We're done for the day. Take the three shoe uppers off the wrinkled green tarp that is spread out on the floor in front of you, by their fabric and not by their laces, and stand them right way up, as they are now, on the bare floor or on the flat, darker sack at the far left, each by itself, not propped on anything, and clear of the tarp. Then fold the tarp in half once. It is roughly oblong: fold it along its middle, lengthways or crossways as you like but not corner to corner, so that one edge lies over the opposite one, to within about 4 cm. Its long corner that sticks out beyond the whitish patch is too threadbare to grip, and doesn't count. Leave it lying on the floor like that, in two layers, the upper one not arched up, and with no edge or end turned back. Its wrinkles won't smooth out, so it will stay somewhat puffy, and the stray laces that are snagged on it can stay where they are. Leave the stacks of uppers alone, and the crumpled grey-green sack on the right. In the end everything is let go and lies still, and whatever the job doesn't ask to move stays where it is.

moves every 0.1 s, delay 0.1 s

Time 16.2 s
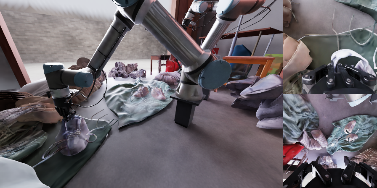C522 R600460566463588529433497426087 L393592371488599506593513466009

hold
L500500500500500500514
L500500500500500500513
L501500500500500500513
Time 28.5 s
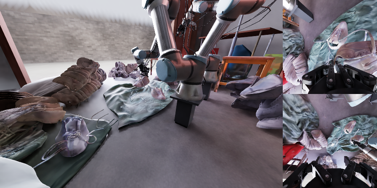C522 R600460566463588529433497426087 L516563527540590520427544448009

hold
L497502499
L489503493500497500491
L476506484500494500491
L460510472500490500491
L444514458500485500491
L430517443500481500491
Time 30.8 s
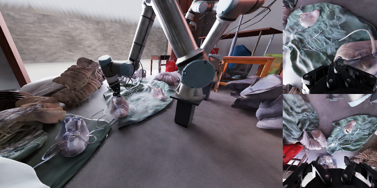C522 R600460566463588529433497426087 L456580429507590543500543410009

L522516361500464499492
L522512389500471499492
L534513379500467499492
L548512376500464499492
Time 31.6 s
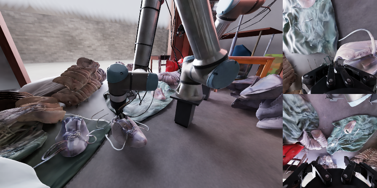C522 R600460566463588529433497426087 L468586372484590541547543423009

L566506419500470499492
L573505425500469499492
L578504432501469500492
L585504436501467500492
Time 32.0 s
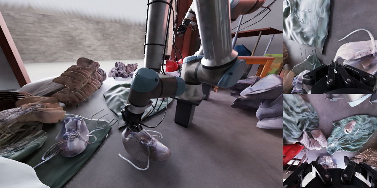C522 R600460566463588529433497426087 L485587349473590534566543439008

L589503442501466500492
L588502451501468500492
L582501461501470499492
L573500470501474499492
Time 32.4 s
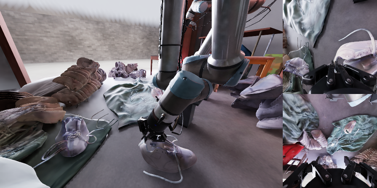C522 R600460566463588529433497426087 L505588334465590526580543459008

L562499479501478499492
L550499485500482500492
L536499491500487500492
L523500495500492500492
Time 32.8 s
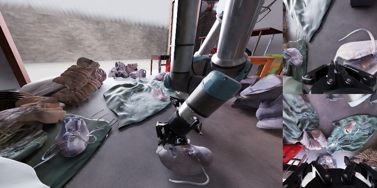C522 R600460566463588529433497426087 L520587328461590519587543476008

L514501498500495500492
L508501500
L504501501
L503501502
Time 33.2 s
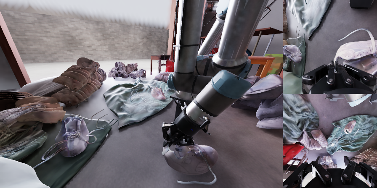C522 R600460566463588529433497426087 L524587327459590517588543480008

L502501502
L501500502
hold
hold
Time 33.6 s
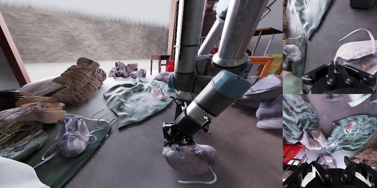C522 R600460566463588529433497426087 L525587327459590517588543481008

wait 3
L499509499
L499527499
L500537499
L500533499
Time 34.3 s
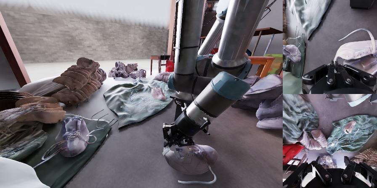C522 R600460566463588529433497426087 L525590327460590517588543481008

L500524500
L500514500
L500507500
L500504499
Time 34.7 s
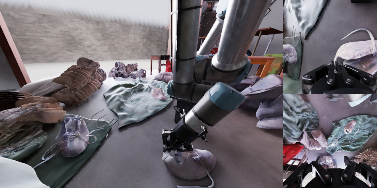C522 R600460566463588529433497426087 L525596327460590517588543481008

L500502499
hold
hold
hold
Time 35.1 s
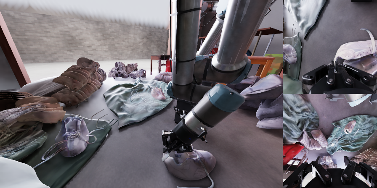C522 R600460566463588529433497426087 L525597327460590517588543481008

L500499500500500500514
L500499500500500500513
L500499501500500500513
L500499500500500500513
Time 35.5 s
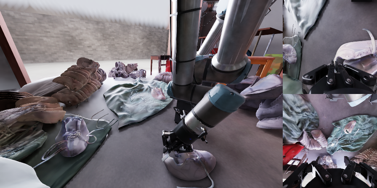C522 R600460566463588529433497426087 L525597327460590517588543481009

L500499500500500500511
hold
hold
hold
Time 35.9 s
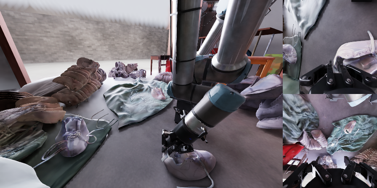C522 R600460566463588529433497426087 L525597327460590517588543481021

hold
L502497500
L505488497
L512474495
L520460494
L528447496
L535439500
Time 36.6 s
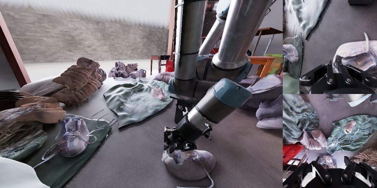C522 R600460566463588529433497426087 L527591326460590517588543481021

L539437505
L540440510
L537448513
L530461513
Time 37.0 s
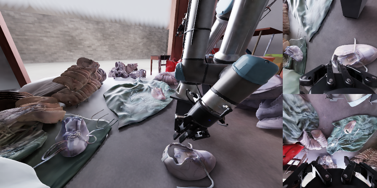C522 R600460566463588529433497426087 L536577327460590517588543481021

L520474510
L512485507
L506493504
L503497502
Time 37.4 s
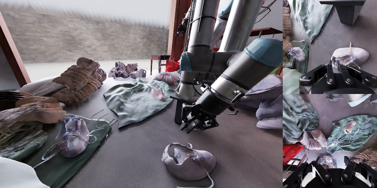C522 R600460566463588529433497426087 L542569329460590517588543481021

L502499501
hold
hold
hold
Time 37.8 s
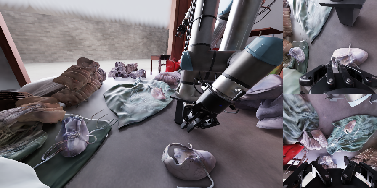C522 R600460566463588529433497426087 L542568330460590517588543481021

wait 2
L498500499
L495501500501501500500
L489501500501502499500
L482501500502504498500
L474502502502505497500
L466502503502507496500
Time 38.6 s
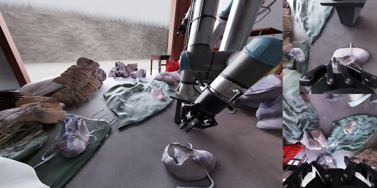C522 R600460566463588529433497426087 L540569330460590518588543480021

L458503506503508495500
L450504510503510494500
L443504514503511493500
L436505520502512492500
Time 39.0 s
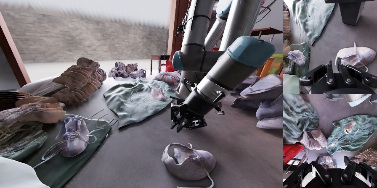C522 R600460566463588529433497426087 L531569331465591523588540475021

L430505527502513491500
L424506535501514490500
L420506544500515490500
L416507554499516489500
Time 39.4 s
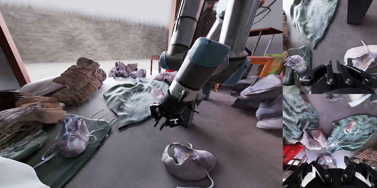C522 R600460566463588529433497426087 L515571337474593528588534466021

L415507565498516489500
L415507577497517489500
L417507589496517490500
L421507601494518490500
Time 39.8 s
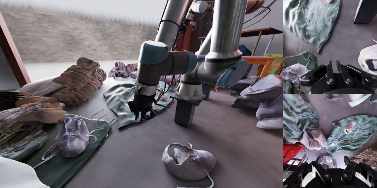C522 R600460566463588529433497426087 L497572349485594529586527456021

L442505581495513493500
L447505590494514493500
L453506601494514494500
L456506619493516494500
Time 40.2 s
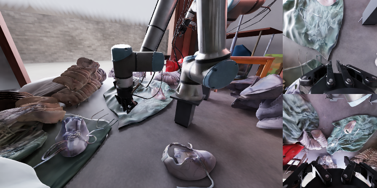C522 R600460566463588529433497426087 L478574373497596526580518443021

L467505597494513496500
L474505609493513496500
L482506619492514497500
L490506636492515498500
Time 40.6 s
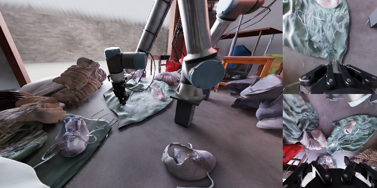C522 R600460566463588529433497426087 L469575398504598521573511433021

L496505610493512499500
L506505618493513499500
L517505624493514500500
L516504599494511500500
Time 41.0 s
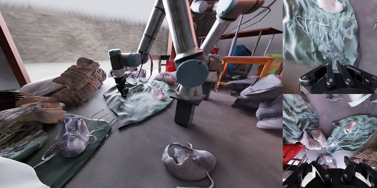C522 R600460566463588529433497426087 L467577427508599514565506424021

L527504610494512501500
L538505617494513502500
L552505627493514503500
L545504602495511503500
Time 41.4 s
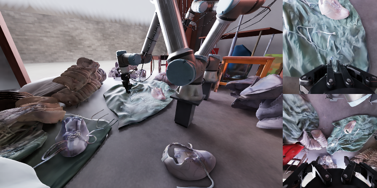C522 R600460566463588529433497426087 L473578454509599508557502418021

L555504603495511503500
L564504601496511504500
L577504605496512504500
L563503582497510504500
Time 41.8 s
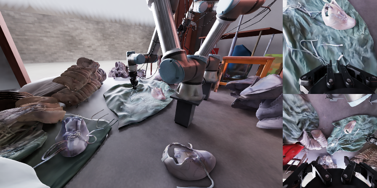C522 R600460566463588529433497426087 L486579480507600503548500413021

L570503580497510504500
L575503575497510504500
L583504575498510505500
L588504571498510505500
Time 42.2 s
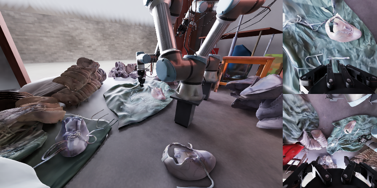C522 R600460566463588529433497426087 L503580500503600500541499409021

L588503565499510505500
L584503556499509504500
L576502546499508504500
L566502537499507503500
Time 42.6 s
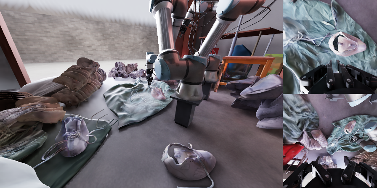C522 R600460566463588529433497426087 L521581515500600499534499406021

L553501528500505503500
L538501519500504502500
L525500512
L514500507
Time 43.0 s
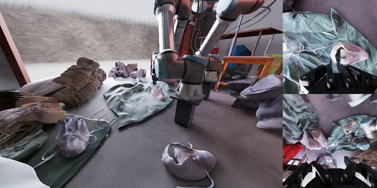C522 R600460566463588529433497426087 L537581524497600498528499404021

L507500504
L503500502
L502500501
hold
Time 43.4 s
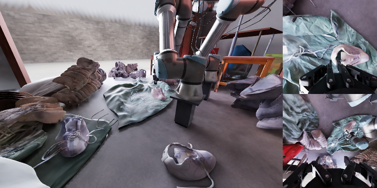C522 R600460566463588529433497426087 L539581525497600498527499404021

hold
hold
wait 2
L500506500500500500515
L500512501500501500515
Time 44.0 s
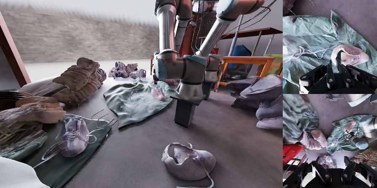C522 R600460566463588529433497426087 L539581525496600498527499404021

L500517501499502500515
L501520501499502500515
L501517501499502500509
L501516501
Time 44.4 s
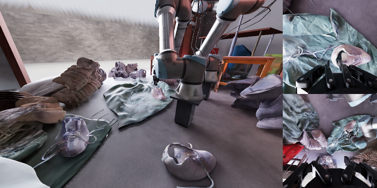C522 R600460566463588529433497426087 L540585525496600498526499404036

L501516501500502500500
L501515501
L501512501
L500511500
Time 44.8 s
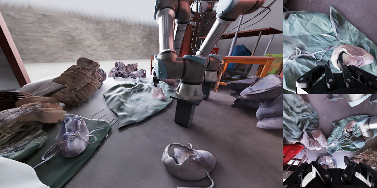C522 R600460566463588529433497426087 L540588525496600498525499403036

L500511500
L500511500
L500510500
L500510500
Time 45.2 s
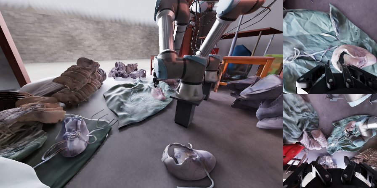C522 R600460566463588529433497426087 L540591525496600498525499403036

L500509500
L500509500
L500508500
L500507500
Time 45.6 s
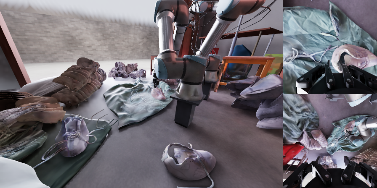C522 R600460566463588529433497426087 L540593525496600498525499403036

L500506500
L499505500
L499505500
L499505500
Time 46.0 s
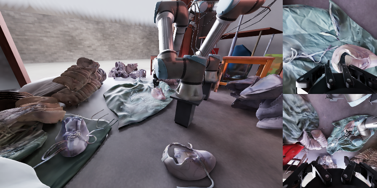C522 R600460566463588529433497426087 L540595525496600498525499403036

L500504500
L499504500
L500504500
L500504500
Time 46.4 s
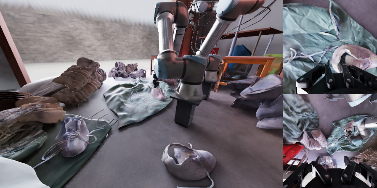C522 R600460566463588529433497426087 L540596525496600498525499403036

L499504500
L499504500
L499504500
L499504500
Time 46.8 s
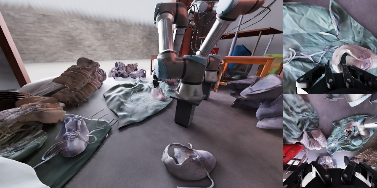C522 R600460566463588529433497426087 L540597525496600498525499403036

L500504500
L500503500500501500464
L500502500500501500464
L500501500500501500464
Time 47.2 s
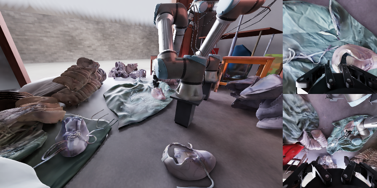C522 R600460566463588529433497426087 L540598525496600498524499403036

hold
L500501500500500500471
L500501499499500500479
L500501499499500500481
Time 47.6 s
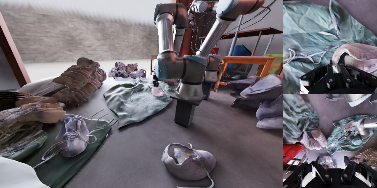C522 R600460566463588529433497426087 L540598525496600498524499403019

L500501499499500500481
L500500500500500500482
hold
L499491500502500500490
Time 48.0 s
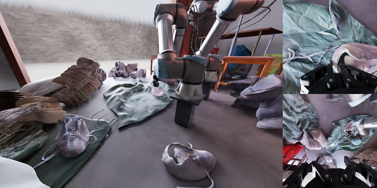C522 R600460566463588529433497426087 L540598525496600497524498403018

L498470498507501501490
L496443494512501501490
L494419490518502502490
L494411486520502502490
L494422485518502502490
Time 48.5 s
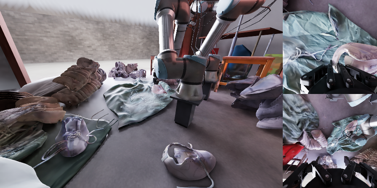C522 R600460566463588529433497426087 L539587524496600505523506403017

L496444489513502502490
L497465493508501501490
L498481496505501501490
L499490499
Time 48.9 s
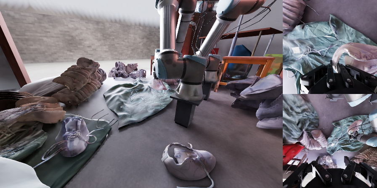C522 R600460566463588529433497426087 L538572521494598517521518404017

L499494500
L500496500
L500497501
hold
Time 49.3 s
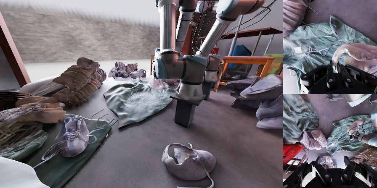C522 R600460566463588529433497426087 L538571520494598519521519404017

hold
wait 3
L496501499499499500490
L486502496500496500490
L470503490500492500490
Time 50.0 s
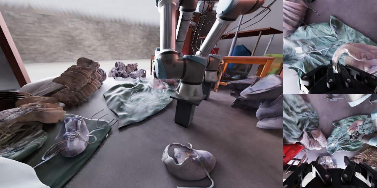C522 R600460566463588529433497426087 L537570521494598519521520404017

L449505483500487500490
L428507473500482500490
L408509460500477500490
L391510446500472500490
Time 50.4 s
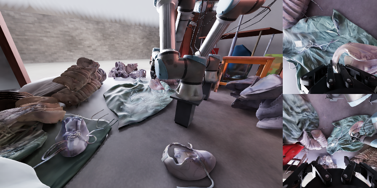C522 R600460566463588529433497426087 L527571517492598519530520407017

L378511430500467500490
L403509441500473500490
L398510427500470500490
L393511411500467500490
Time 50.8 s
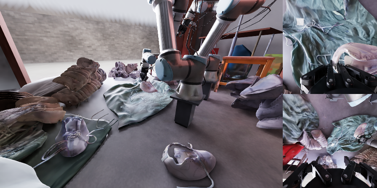C522 R600460566463588529433497426087 L503573506488598517549520415017

L415510425500474500490
L407511405500469500490
L404512385500465500490
L424510403500471500490
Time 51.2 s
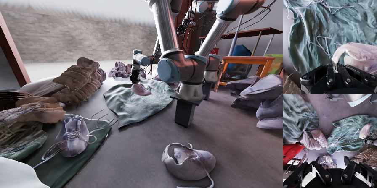C522 R600460566463588529433497426087 L477575485484598513570521432016

L421511381500467500490
L445509409500475500490
L442510385500470500490
L443511361500465500490
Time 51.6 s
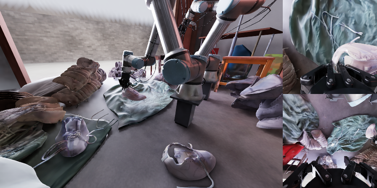C522 R600460566463588529433497426087 L459577459481598509585521452016

L455510383500471500490
L459511361500466500490
L474509396500475500490
L479510374500470500490
